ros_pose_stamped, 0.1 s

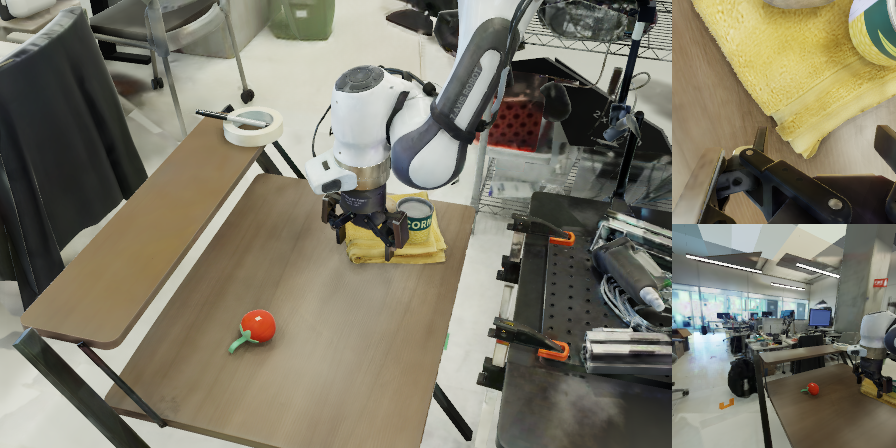R 600 -55 25, -1 -13 -99, -98 18 -1, 89. Camera 326 907 812, 26 -76 -59, -95 -32 0
pose: {position: {x: 0.5996, y: -0.0548, z: 0.0246}, orientation: {x: 0.638, y: -0.767, z: 0.048, w: 0.046}}
gripper: {position: 0.0890}

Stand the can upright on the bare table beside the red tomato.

pose: {position: {x: 0.5806, y: -0.0556, z: 0.0673}, orientation: {x: 0.667, y: -0.743, z: 0.032, w: 0.043}}
gripper: {position: 0.0885}
